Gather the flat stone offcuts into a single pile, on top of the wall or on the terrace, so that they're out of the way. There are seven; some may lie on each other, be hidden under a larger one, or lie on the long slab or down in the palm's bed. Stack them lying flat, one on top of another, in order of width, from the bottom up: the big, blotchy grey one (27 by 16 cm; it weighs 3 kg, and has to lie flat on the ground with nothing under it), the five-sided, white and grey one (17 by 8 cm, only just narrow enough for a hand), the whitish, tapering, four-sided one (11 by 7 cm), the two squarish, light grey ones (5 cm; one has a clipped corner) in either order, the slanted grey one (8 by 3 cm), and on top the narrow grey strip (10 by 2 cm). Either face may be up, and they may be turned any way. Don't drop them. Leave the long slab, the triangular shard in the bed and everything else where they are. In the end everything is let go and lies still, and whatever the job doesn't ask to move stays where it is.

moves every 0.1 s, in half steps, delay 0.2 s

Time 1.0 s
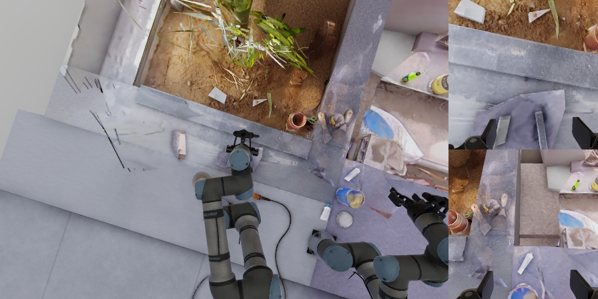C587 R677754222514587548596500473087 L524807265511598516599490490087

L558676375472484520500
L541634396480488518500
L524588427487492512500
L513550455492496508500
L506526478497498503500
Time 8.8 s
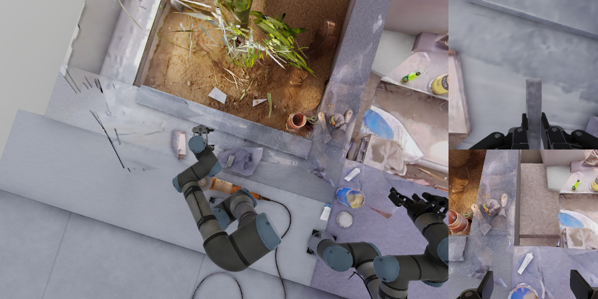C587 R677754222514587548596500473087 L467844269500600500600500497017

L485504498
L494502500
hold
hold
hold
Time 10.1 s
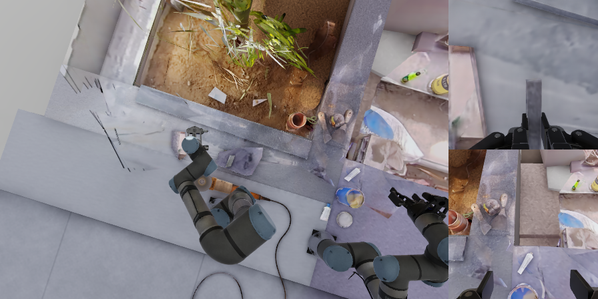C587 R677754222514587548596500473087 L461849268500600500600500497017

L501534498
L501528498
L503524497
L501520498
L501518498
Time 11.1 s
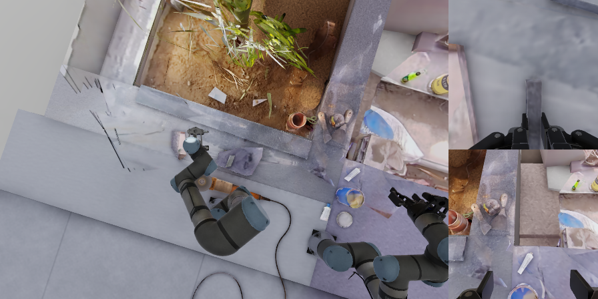C587 R677754222514587548596500473087 L461856268500600500600500497017

L501502498498500501522
L502502499498500501517
hold
hold
hold
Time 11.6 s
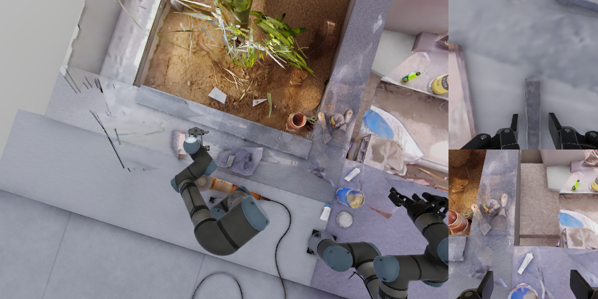C587 R677754222514587548596500473087 L461856268500600500600500497039

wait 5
L500488500
L500476500
L500464500
L500464500
L500460500502500499511
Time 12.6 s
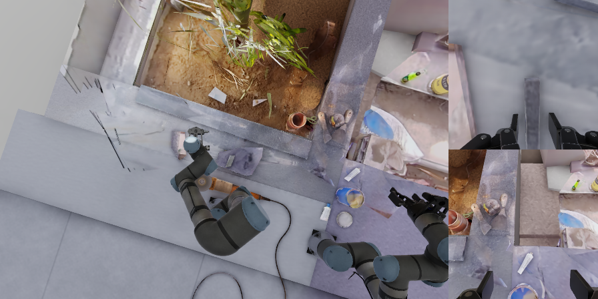C587 R677754222514587548596500473087 L461855268500600499600500497039

L500456500502500499511
L500460500502500499511
L498470501500500500511
L498480501
L498488501
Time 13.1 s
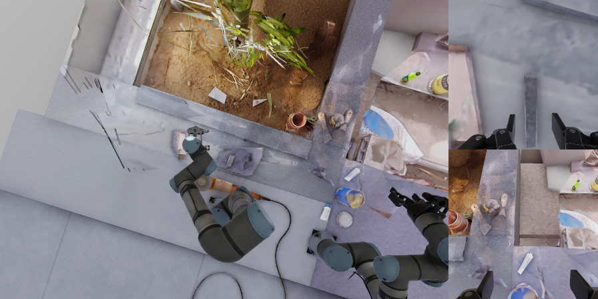C587 R677754222514587548596500473087 L462849268500600500600500497050

L500494500
hold
hold
hold
hold
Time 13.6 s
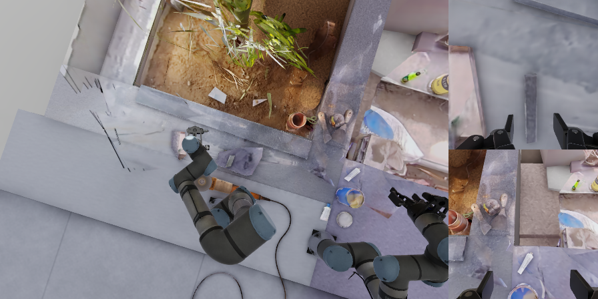C587 R677754222514587548596500473087 L462847268500600499600500497050

L522492498500504500500
L580474489500516500500
L653452470500530500500
L722436439500542500500
L692446443500536500500
L707444416500542500500
L693452401500542500500
L665462405500536500500
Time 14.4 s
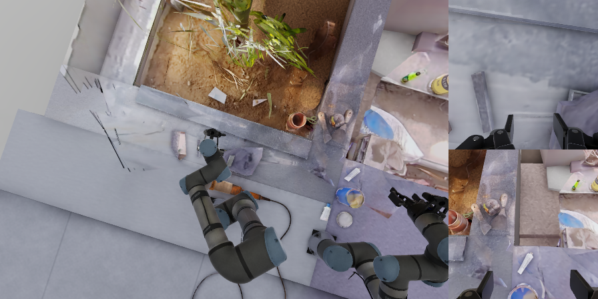C587 R677754222514587548596500473087 L486840263500600500598500480050

L617474426500526500500
L572486450500516500500
L536494472500510500500
L517498485
L508500492
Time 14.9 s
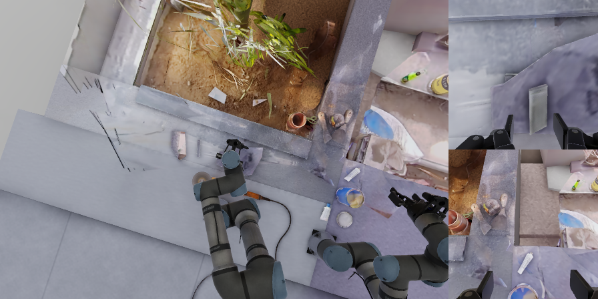C587 R677754222514587548596500473087 L506835252500600500594500466050

L503502495
hold
hold
hold
hold
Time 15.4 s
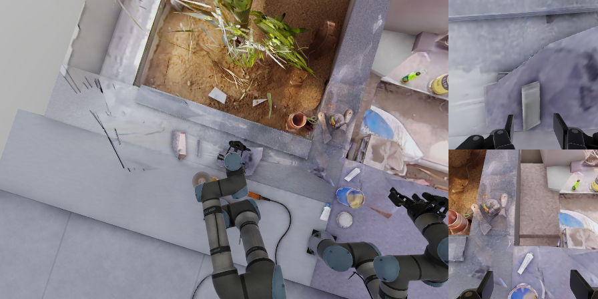C587 R677754222514587548596500473087 L507835251500600500593500465050

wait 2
L499512502
L499524502
L499534502
L500530500
L500534500
L500538500
L500536500
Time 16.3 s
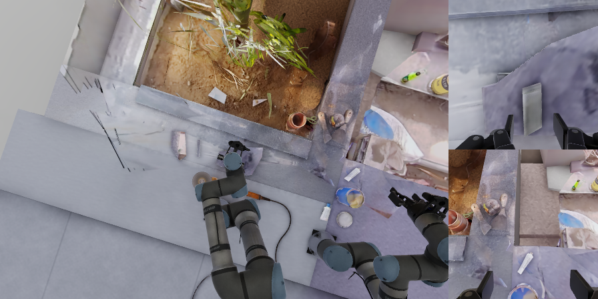C587 R677754222514587548596500473087 L507838251500600500594500465050

L500540500
L500540500
L500536500
L502532499
L502522499
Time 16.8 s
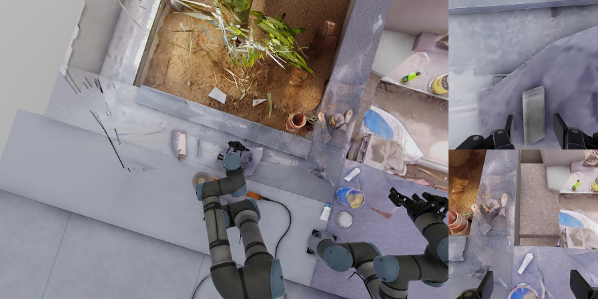C587 R677754222514587548596500473087 L506844251500600500594500465050

L502514499
L502508499500498500460
L500504500500498500460
L500502500500498500460
L500500500
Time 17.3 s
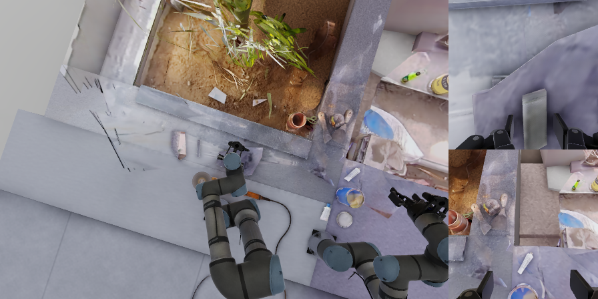C587 R677754222514587548596500473087 L506847251500600500594500465050

L500498500500500500461
L500498500500500500473
L500498500500500500473
L500498500500500500473
hold
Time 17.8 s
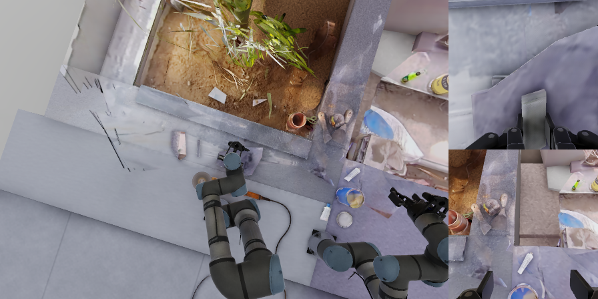C587 R677754222514587548596500473087 L507847251500600500594500466027

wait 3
L500488500
L500476500
L500470500
L500464500
L500460500
L500456500
L499454498
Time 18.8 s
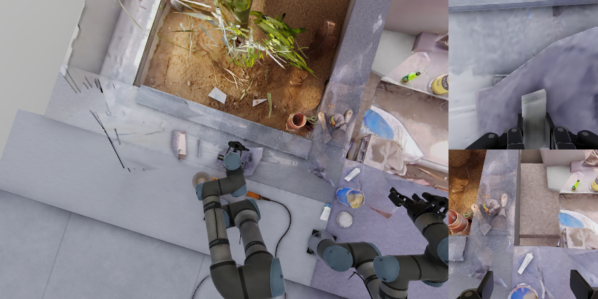C587 R677754222514587548596500473087 L507843251500600500594500466027

L499452498
L499464498
L500476500
L500486500
L500494500
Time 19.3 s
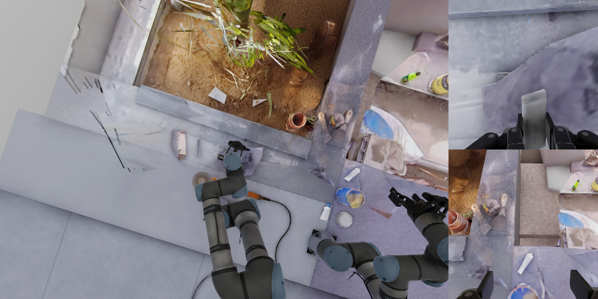C587 R677754222514587548596500473087 L507837251500600500594500466027

hold
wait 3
L484504510
L441516536500498500490
L384534562500494500490
L330552578500492500490
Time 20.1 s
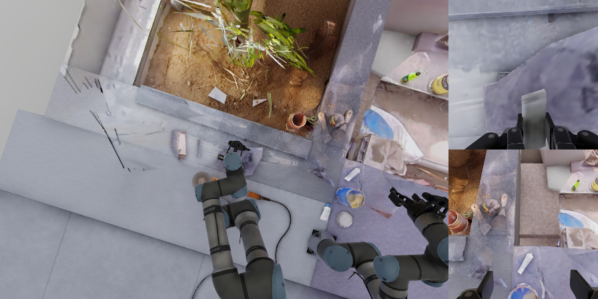C587 R677754222514587548596500473087 L506836251500600500594500466027

L303562577500492500490
L319558560500492500490
L367542537
L416528520
L455514510
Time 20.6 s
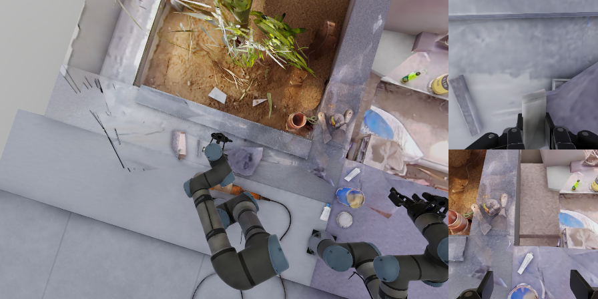C587 R677754222514587548596500473087 L481844262500600500595500469027

L478508504
L490504503
L494502502
hold
hold
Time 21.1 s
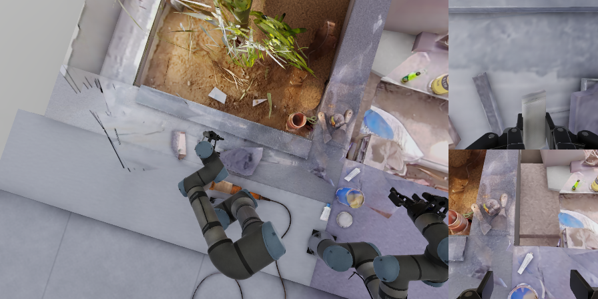C587 R677754222514587548596500473087 L476845263500600500595500470027

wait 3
L502512499
L502524499
L502530499
L504538499
L504542499
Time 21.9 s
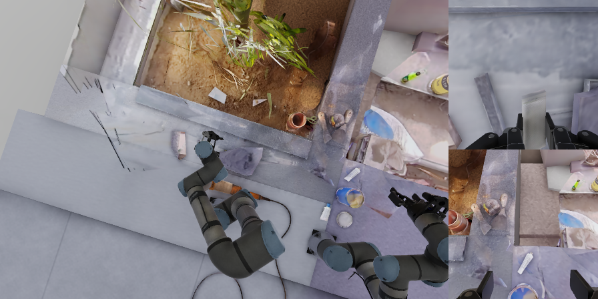C587 R677754222514587548596500473087 L475847263500600500595500470027

L502538499
L501536498
L501534498
L501530498
L501524498
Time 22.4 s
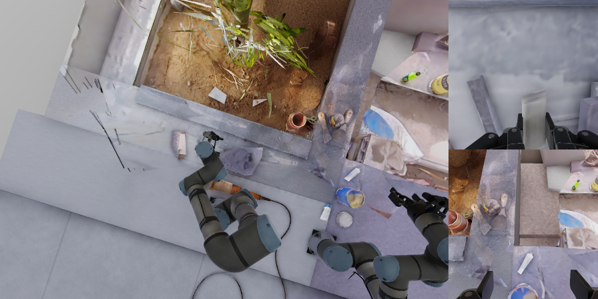C587 R677754222514587548596500473087 L476852263500600500595500470027

L501520498
L501518498
L501512498
L501508498
L501506498499500498522
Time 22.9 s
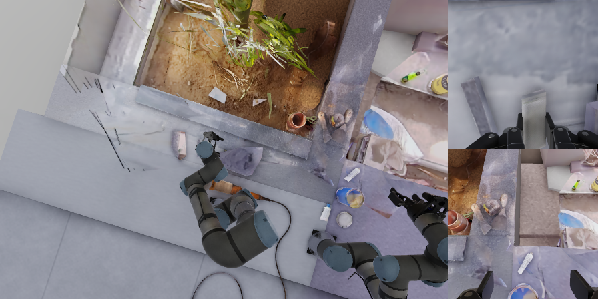C587 R677754222514587548596500473087 L476855263500600500595500470027

L502504499499500498522
L502502499499500498522
L502502499500500500522
L500500500500500500519
L499500498
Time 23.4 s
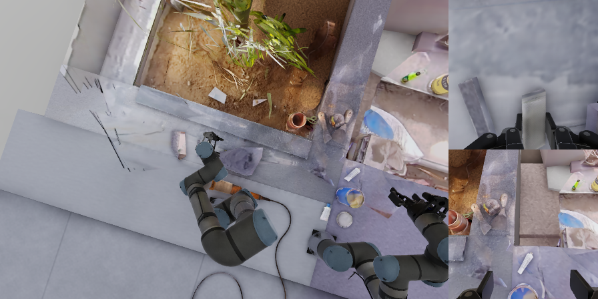C587 R677754222514587548596500473087 L476856263500600500595500470037

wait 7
L501488502
L501476502
L500466500
L500462500500500500512
L500464500500500500512
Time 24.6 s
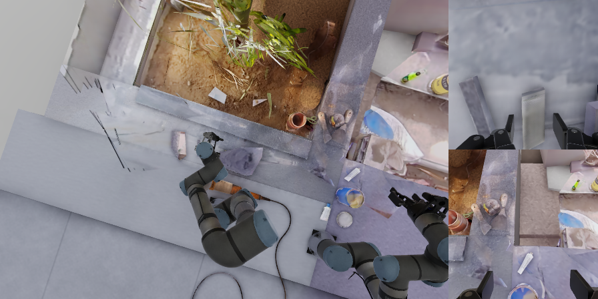C587 R677754222514587548596500473087 L476855263500600500595500470049

L500468500500500500528
L500470500500500500528
L500474500500500500530
L500478500500500500526
L501484502500500500516
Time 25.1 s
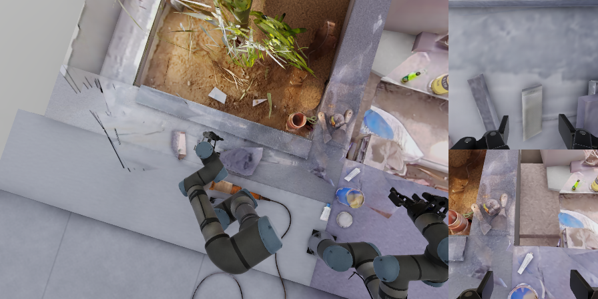C587 R677754222514587548596500473087 L476850263500600500595500470066

L501490502500500500510
L501494502
hold
hold
hold
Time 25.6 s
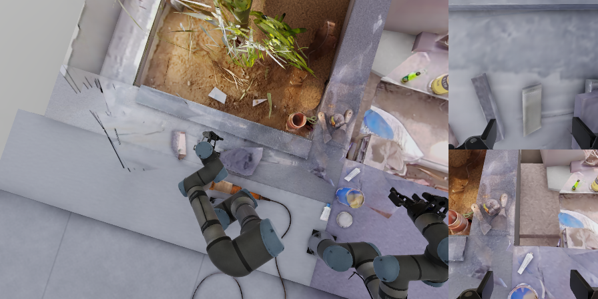C587 R677754222514587548596500473087 L476848263500600500595500470087

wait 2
L502500499500502500500
L503500497500508500500
L507498496500518500500
L511496493500532500500
L514496492500544500500
L518494489500556500500
L522492488498568501500
L525492485498576501500
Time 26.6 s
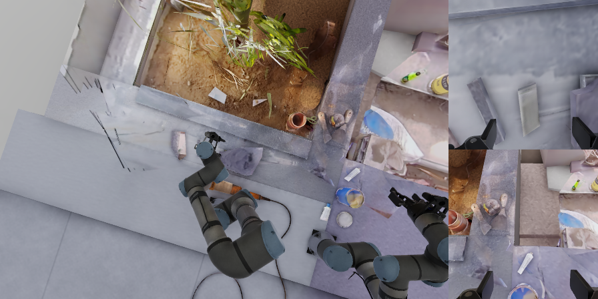C587 R677754222514587548596500473087 L477847263500600500590500457087

L527490485498584501500
L528490482500590500500
L530490482499594498500
L530490482499598498500
L530490482499598498500
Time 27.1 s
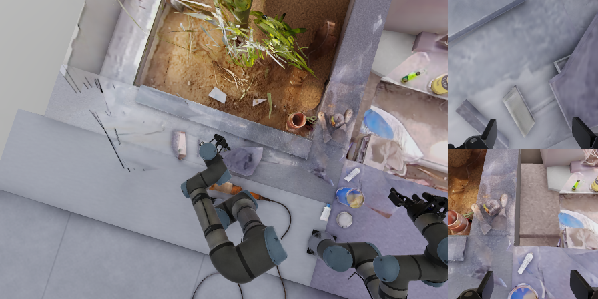C587 R677754222514587548596500473087 L480845261500600500568500427087

L530490480500596500500
L528492480500594500500
L526492481500588500500
L525494483500582500500
L521494484500574500500
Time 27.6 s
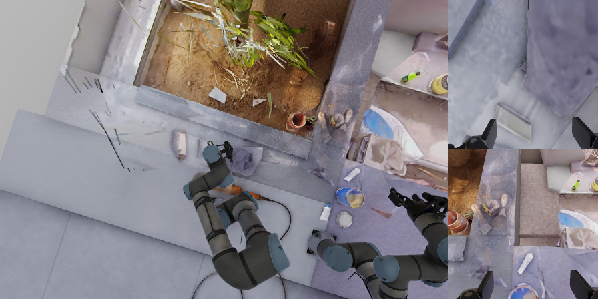C587 R677754222514587548596500473087 L485844258500600500524500403087

L519496487500562500500
L515496488500550500500
L512498491500536500500
L507500494500524500500
L505500497500514500500
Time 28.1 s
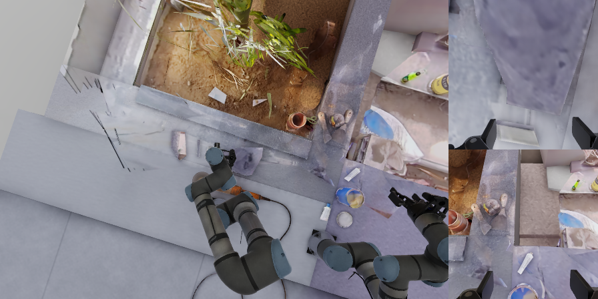C587 R677754222514587548596500473087 L488843256500600500485500401087

L503500497500508500500
hold
hold
hold
hold
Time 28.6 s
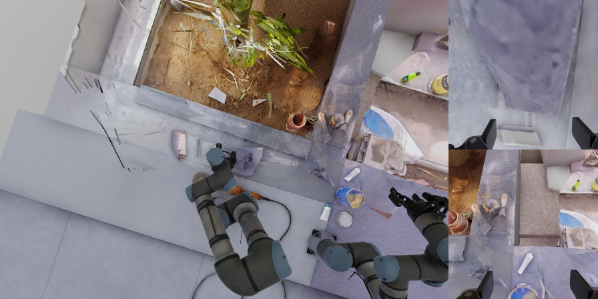C587 R677754222514587548596500473087 L489842256500600500479500402087

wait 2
L498508501
L498514501
L498518501
L499520502
L499518502
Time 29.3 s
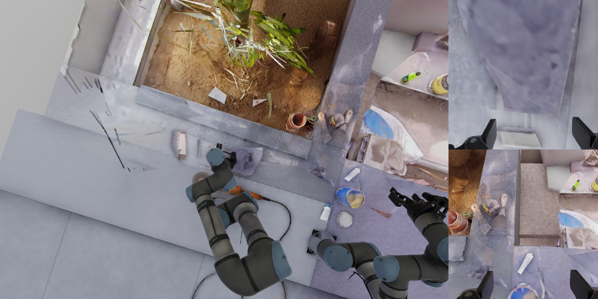C587 R677754222514587548596500473087 L489843255500600500479500402087

L499518502
L498516501
L498516501
L498514501
L498514501
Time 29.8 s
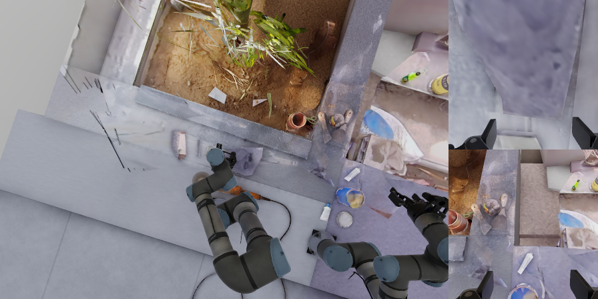C587 R677754222514587548596500473087 L489846255500600500479500402087

L498512501
L499512502
L499510502
L499510502
L498508501
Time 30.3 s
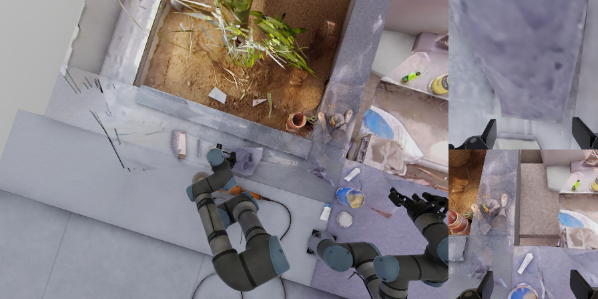C587 R677754222514587548596500473087 L489848255500600500479500402087

L498508501
L498508501
L498508501
L499508502
L499508502
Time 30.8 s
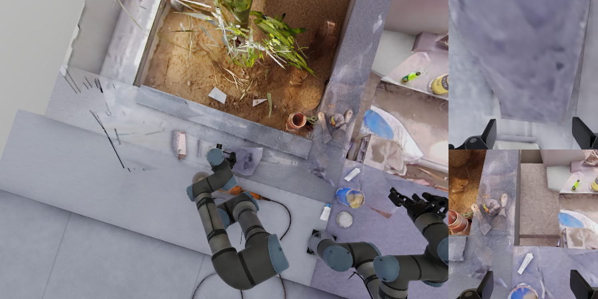C587 R677754222514587548596500473087 L489849255500600500479500402087

L499508502
L498510501
L498508501
L498506501
hold
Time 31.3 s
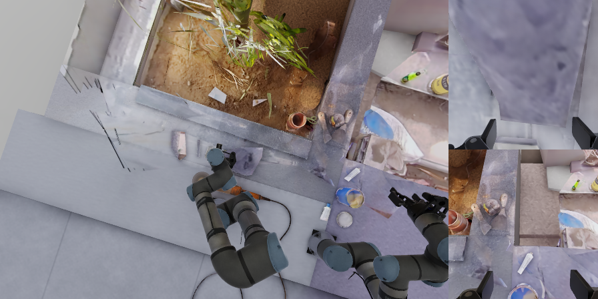C587 R677754222514587548596500473087 L488851255500600500479500402087

hold
hold
hold
hold
hold
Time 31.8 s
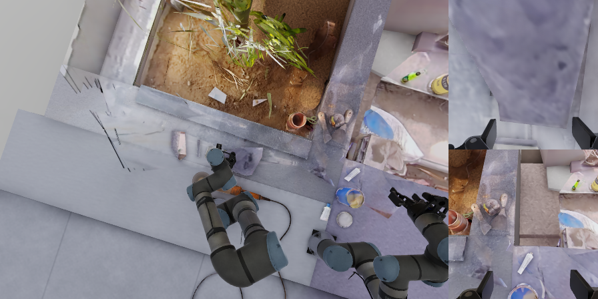C587 R677754222514587548596500473087 L488851256500600500479500402087

L502502499
L502506501
L502508501
L502510499
L502510499
L500510500
L500510500
L500510500
L500508500
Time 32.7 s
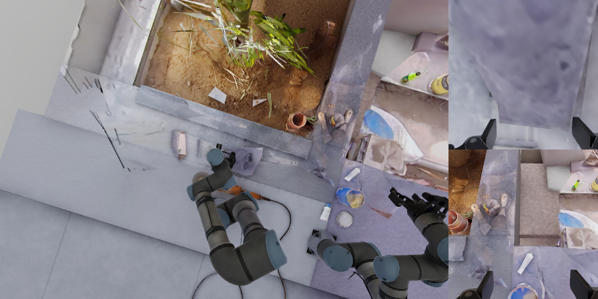C587 R677754222514587548596500473087 L488853256500600500479500402087

L502508499
L502508499
L502508499
L502508499
L501508502
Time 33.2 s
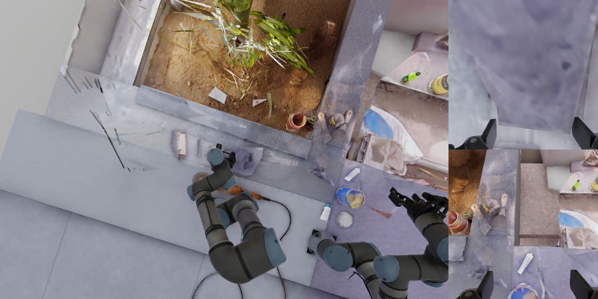C587 R677754222514587548596500473087 L488854256500600500479500402087

L501508502
L501508502
L502508499
L502506499
L502504499
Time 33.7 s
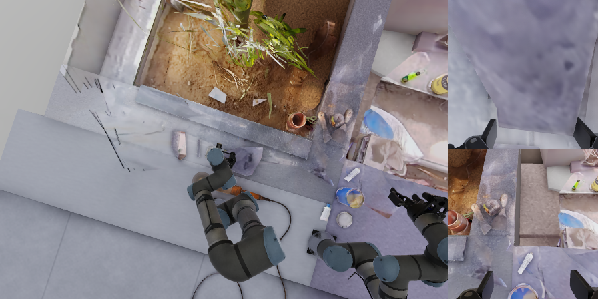C587 R677754222514587548596500473087 L488855256500600500479500402087

L502502499500500500460
L502502499500500500460
L502500499500500500460
hold
L500500500500500500460
